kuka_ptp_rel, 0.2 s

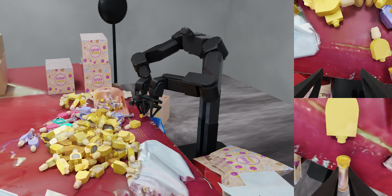R joints -68 -3 97 -75 -89 -50 67, 421 111 58, 0 8 -100, 47 -88 -7, 16. L joints 56 -50 -73 110 71 65 -68, 442 272 123, 30 4 -95, 14 -99 1, 65. Camera 995 1745 787, -32 -88 -34, -94 35 0

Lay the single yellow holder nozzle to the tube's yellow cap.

R: PTP_REL {A1 0.47, A2 -0.67, A3 0.32, A4 0.89, A5 0.16, A6 0.10, A7 -0.15}
R: GRIP(0.0)
L: PTP_REL {A1 -0.05, A2 0.02, A3 -0.11, A4 0.08, A5 0.10, A6 0.10, A7 0.28}
L: GRIP(66.3)
